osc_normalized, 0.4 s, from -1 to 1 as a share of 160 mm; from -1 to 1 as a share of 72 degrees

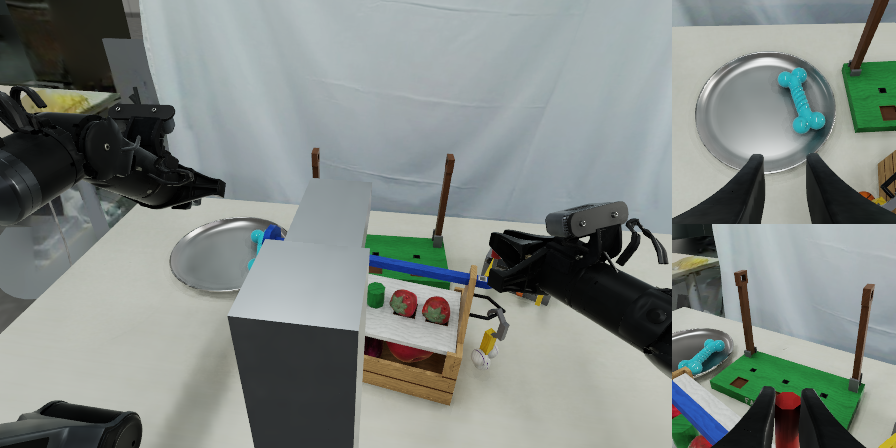R 284 -144 255, 80 58 -16, 58 -81 -9, 12. L 290 293 267, 74 4 -67, 5 -100 0, 22. Camera -176 -22 566, 81 17 -56, 20 -98 0

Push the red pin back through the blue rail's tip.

[-0.016, 0.023, -0.087, 0.004, -0.012, 0.013, 1.00, 0.000, 0.000, 0.000, 0.000, 0.000, 0.000, 0.55]
